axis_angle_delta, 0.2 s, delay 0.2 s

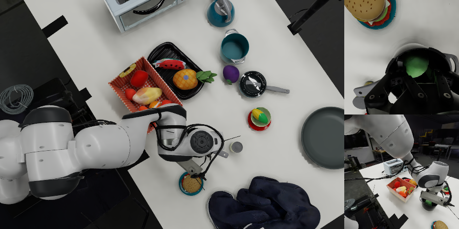R 531 -274 51, 1 0 -100, -27 96 0, 48. Camera 440 -251 1375, 6 9 -99, 84 -55 0

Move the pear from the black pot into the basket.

position: -0.3 0.2 2.5; rotation: 0.59 0.80 -0.08 0.5; gripper: 0.8
